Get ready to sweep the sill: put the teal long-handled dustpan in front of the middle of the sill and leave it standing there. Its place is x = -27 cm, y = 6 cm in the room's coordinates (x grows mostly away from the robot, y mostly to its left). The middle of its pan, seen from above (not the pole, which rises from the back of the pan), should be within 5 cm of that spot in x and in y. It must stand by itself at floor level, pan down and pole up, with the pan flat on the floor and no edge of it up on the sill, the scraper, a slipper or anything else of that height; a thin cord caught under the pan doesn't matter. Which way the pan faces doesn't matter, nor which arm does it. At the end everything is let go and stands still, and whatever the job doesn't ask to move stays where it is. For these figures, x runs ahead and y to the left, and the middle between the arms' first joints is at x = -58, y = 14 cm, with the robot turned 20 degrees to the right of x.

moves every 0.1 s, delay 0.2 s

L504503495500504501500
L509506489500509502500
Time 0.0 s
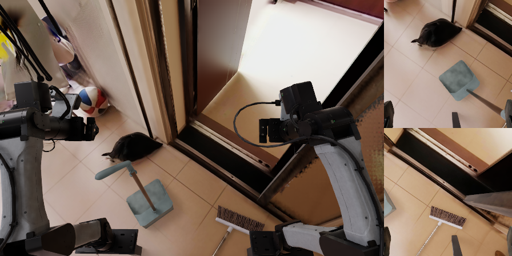C557 R565646337503588547600499495098 L412644342502586550600500496098

L516510480500516504500
L522509474502522505500
L525508472504526506500
L526509473504528506500
L526509475503529506500
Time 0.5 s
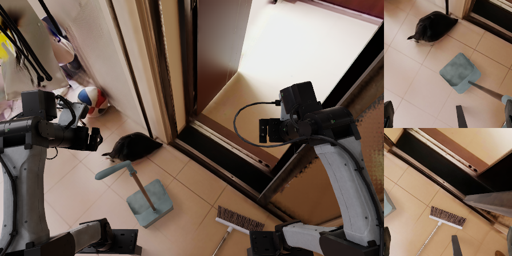C557 R565646337503588547600499495098 L417650335506588547598504481098

L525510477503530506500
L523510477502530506500
L522510476502530505500
L521509477502529505500
L520508480502527505500
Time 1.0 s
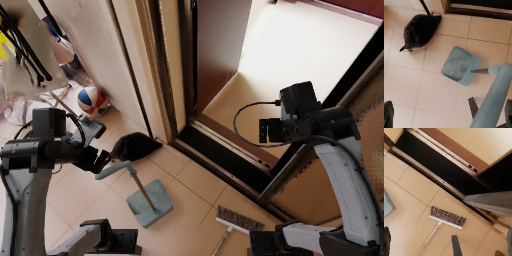C557 R565646337503588547600499495098 L425655325514589544585511449098

L517506485502522503500
L514505487501519503500
L512504488501517502500
L511504488501516502500
L511503489501515501500
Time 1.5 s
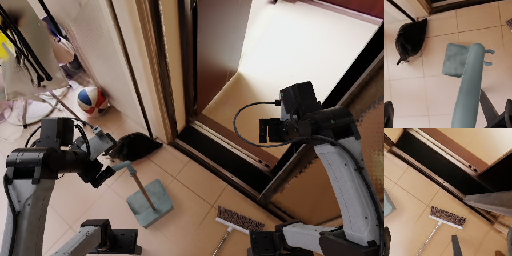C557 R565646337503588547600499495098 L430657320520590540569516429098

L510502491501512501500
L510502491501512500500
L509503490501512501500
L509503490501512501500
L508501493501509500500
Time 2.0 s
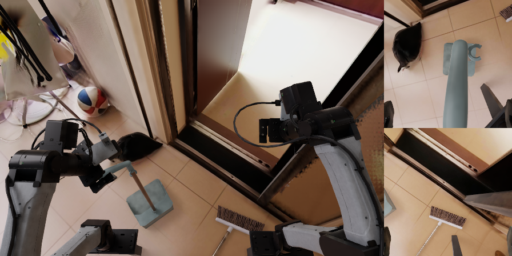C557 R565646337503588547600499495098 L432659317522590537558518421098

L506500495500506499500
L505500496500504499500
L505500496500504498500
L504500497500504498500
L504500497500503498500
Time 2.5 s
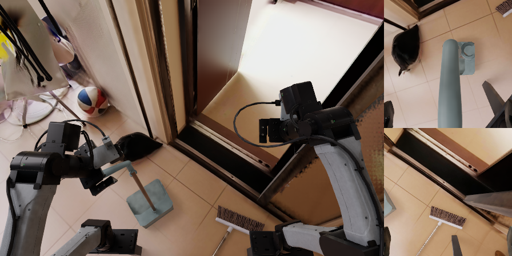C557 R565646337503588547600499495098 L433659316523590536554519418098

L503500497
L502500498
hold
hold
hold
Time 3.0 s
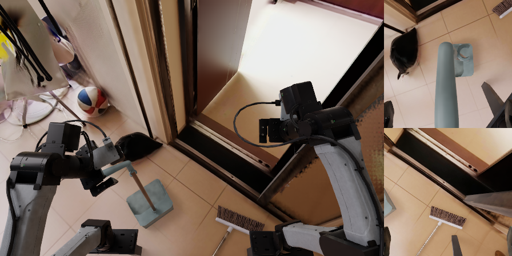C557 R565646337503588547600499495098 L434659316525590535552518416098

hold
L502509504500500500460
L504519508500500500460
L505523511501500500475
L505521509500499501493
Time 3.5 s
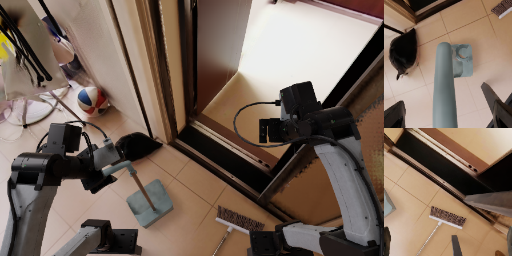C557 R565646337503588547600499495098 L435662317526590535551518416059

L504517508
L502513508
L500511507
L499507505
L499506505
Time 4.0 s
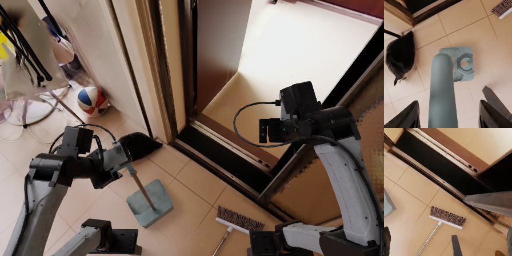C557 R565646337503588547600499495098 L437670319527590534550517415053

L499506506
L500507506
L500507506
L499506506
L498503505
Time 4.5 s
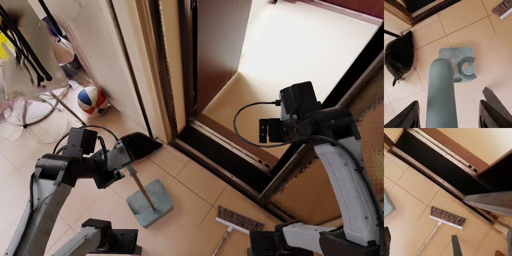C557 R565646337503588547600499495098 L438673320527590534550517415053

L498502504
L498500504
L498500504
L498500504
L498500504
L498500503
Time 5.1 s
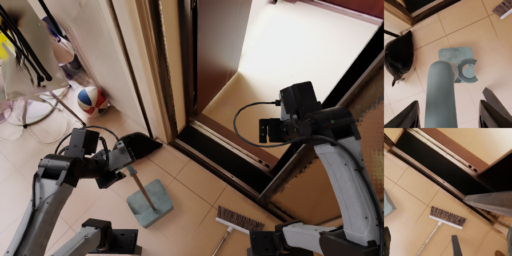C557 R565646337503588547600499495098 L438674321527590534550518415053

L498500502
hold
hold
hold
hold
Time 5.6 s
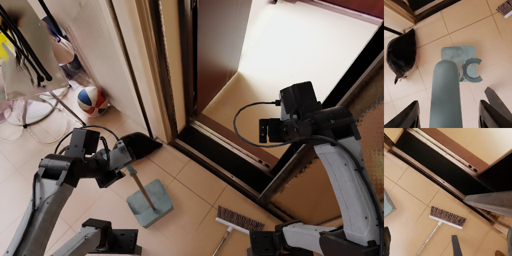C557 R565646337503588547600499495098 L438674321525590536552519416053

hold
L500500500500501499460
L501500500500501499460
L501500500500501499469
L501500500500501499478
L501500500500501499477
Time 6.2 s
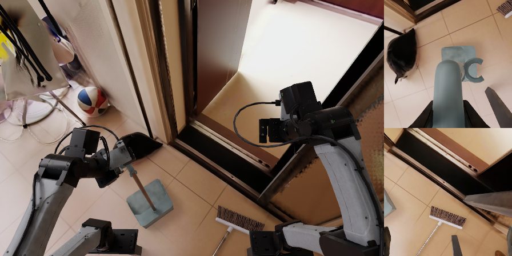C557 R565646337503588547600499495098 L438674322524590536552519416023

L501500500500501499477
L501492500
L501485500
L501475500
L501467500
L501471502503499498490
L502476505505499498490
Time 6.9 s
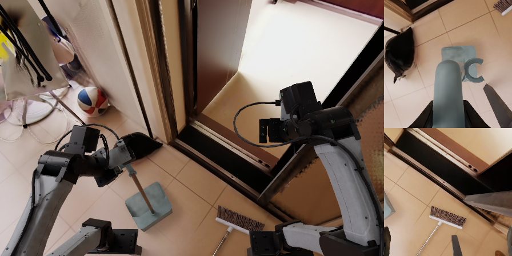C557 R565646337503588547600499495098 L437671320524592531550516415024

L502480506506499498490
L501482505506499498490
L501483505506499498490
L501484504505499498490
L501486504505499498490
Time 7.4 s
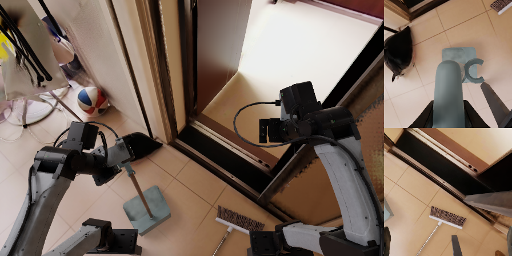C557 R565646337503588547600499495098 L438669321524592531550516415023

L501491502503499499490
L500496500
L500498500
L500498500
L500498500
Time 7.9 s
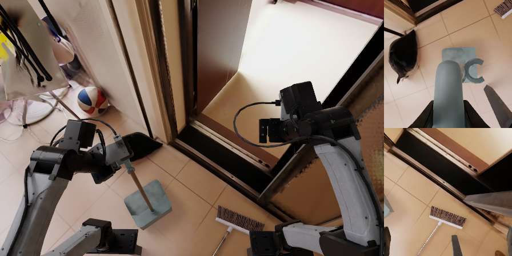C557 R565646337503588547600499495098 L438666322525591534550518416023

hold
hold
hold
hold
hold
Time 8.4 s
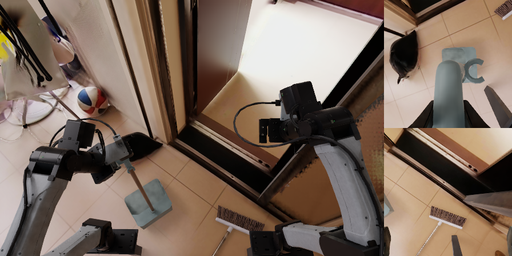C557 R565646337503588547600499495098 L438665322525590535551519416023

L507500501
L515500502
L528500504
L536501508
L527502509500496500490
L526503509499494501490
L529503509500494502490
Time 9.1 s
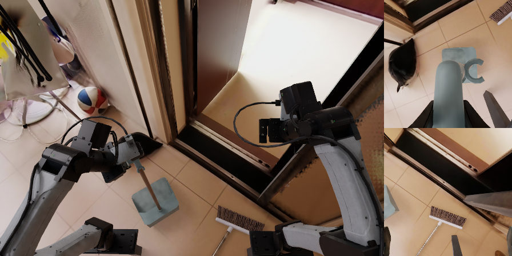C557 R565646337503588547600499495098 L449664323529589535547518414023

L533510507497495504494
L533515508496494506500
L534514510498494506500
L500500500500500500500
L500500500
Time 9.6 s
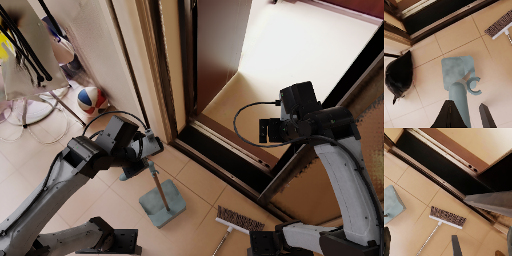C557 R565646337503588547600499495098 L465662325531588535548517414000

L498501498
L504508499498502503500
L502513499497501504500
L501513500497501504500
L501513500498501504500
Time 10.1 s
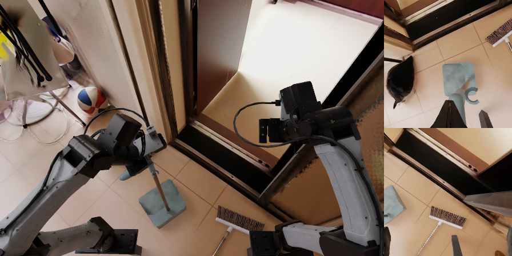C557 R565646337503588547600499495098 L465659326534586538549518415000

L496510495497500506540
L490505490496499508540
L482505487496497509540
L481503489499497507540
L480505490500497506540
L481504490501497505530
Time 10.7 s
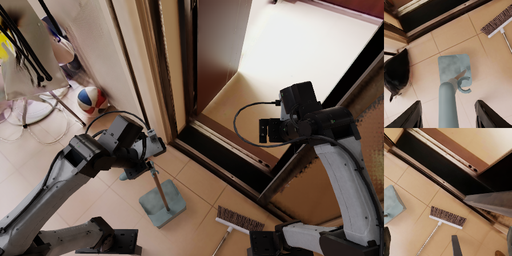C557 R565646337503588547600499495098 L463661321529590532548515414068

L483507492500497505515
L484511493499497506505
L485514493499497506500
L484515493498498506500
L484515493498498506500
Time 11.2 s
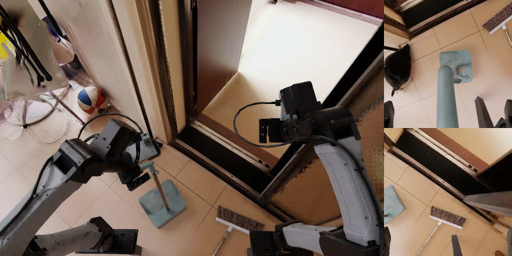C557 R565646337503588547600499495098 L459659319528590534549517415097

L485515493498498506500
L486514494499498506500
L488513496499498506500
L489512497499498506500
L490512498498498506500
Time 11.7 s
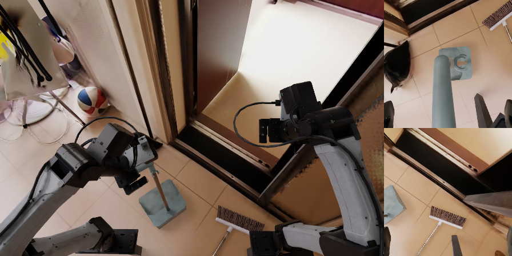C557 R565646337503588547600499495098 L457660317527590534549518415097

L490512498498498505500
L491512498498498505500
L493509498499499504500
L495505500
L497502500
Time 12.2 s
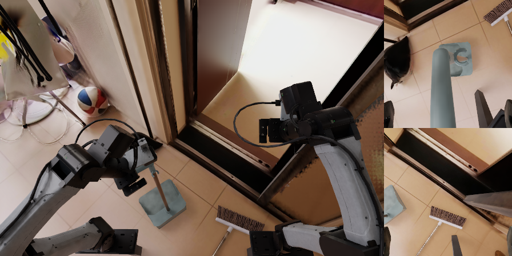C557 R565646337503588547600499495098 L455663316523592533550518415098

hold
hold
hold
hold
L502507503500500499460
L503513507501500498460
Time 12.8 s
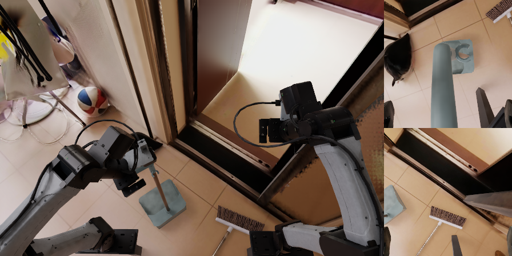C557 R565646337503588547600499495098 L455663316522592533550519415098

L505516509501499498475
L504514508501499498494
L504511507
L503509507501500497500
L503507506501500497500
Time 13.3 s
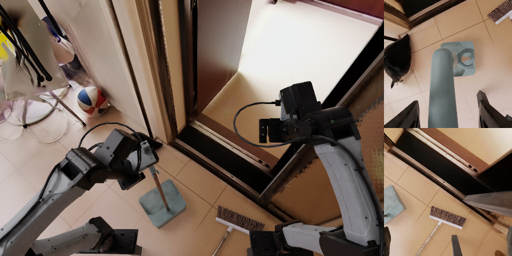C557 R565646337503588547600499495098 L456670318522591534551519416053

L502504504
L504503503
L505504504
L505506504
L504505503
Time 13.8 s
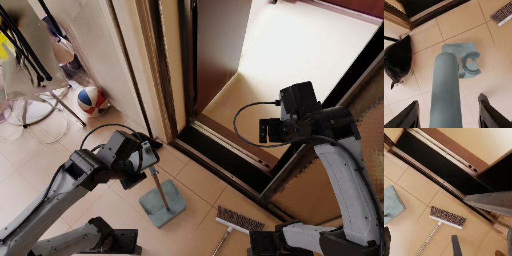C557 R565646337503588547600499495098 L456672320523591536552520417053

L503502503
L503500502
L504500502
L504500502
L504500502
L503500501
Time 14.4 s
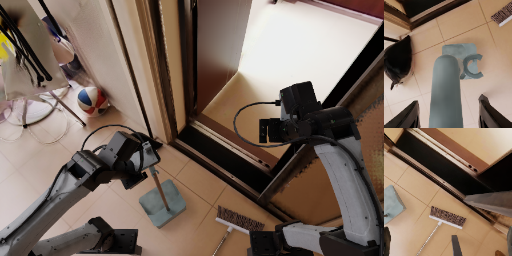C557 R565646337503588547600499495098 L456674320523590536552520417053

L502501500
hold
hold
hold
hold
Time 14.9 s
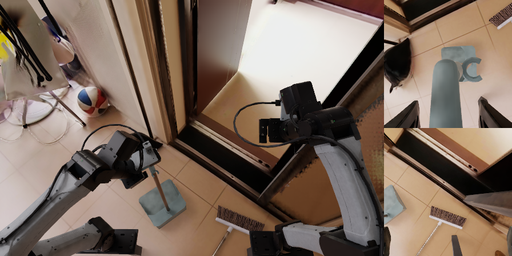C557 R565646337503588547600499495098 L457673321525590536551519416053

hold
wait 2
L500500501500500500460
L500500501500500500460
L500500500500500500469
L500500500500500500478
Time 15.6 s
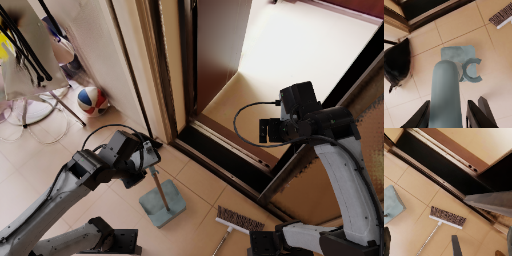C557 R565646337503588547600499495098 L457674321525590535551519416023

L500500500500500500478
L500500500500500500478
L500492500
L500484500
L500475500
L501466501
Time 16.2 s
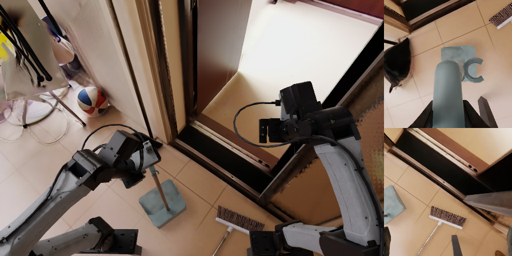C557 R565646337503588547600499495098 L457674321524591534551519416023

L503470503503499497490
L505474506505499496490
L505478506506499495490
L504479505506499495490
L504480505506499496490
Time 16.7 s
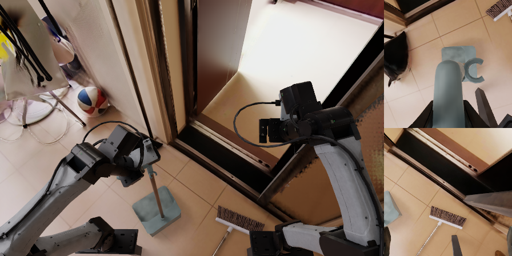C557 R565646337503588547600499495098 L456670320521593531550517415023

L504480504506499496490
L503483504505499496490
L501489503504499497490
L500494501
L500496500
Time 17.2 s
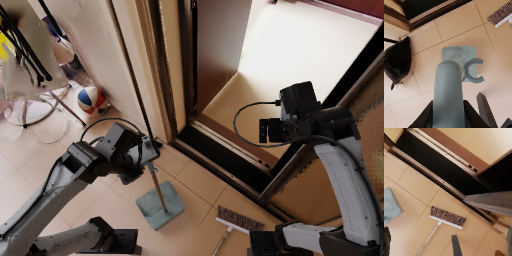C557 R565646337503588547600499495098 L457666321524591534551518416023

L500497500
L500498501
hold
hold
hold
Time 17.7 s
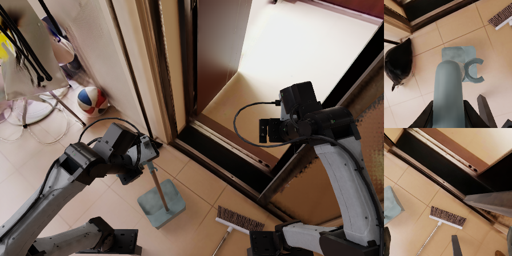C557 R565646337503588547600499495098 L457665321525590535552518416023

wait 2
L506500501
L512500503
L524500506
L534502509
L540505511
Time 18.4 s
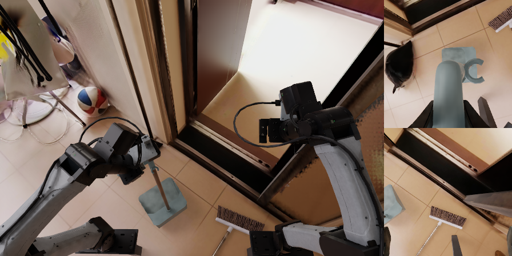C557 R565646337503588547600499495098 L460664321526589537551520416023

L541506511498498502490
L531506509498498502490
L531506510499498503490
L534505511500498503490
L531505510500498503490
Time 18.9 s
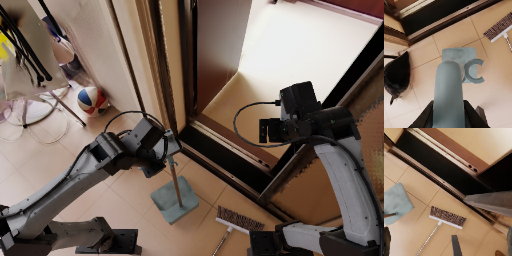C557 R565646337503588547600499495098 L476664326527590535549518415023

L531509510500498502490
L529510509500498502490
L529512509500498503490
L520511506499498503490
L513514504500498503490
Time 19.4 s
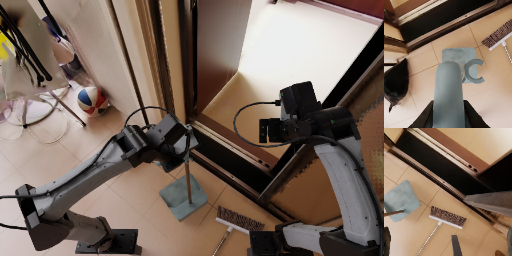C557 R565646337503588547600499495098 L490665330527590535549518415023

L509517503500498503490
L509519503500499503490
L506521502499499504490
L502523500498499505490
L499526499498499506490
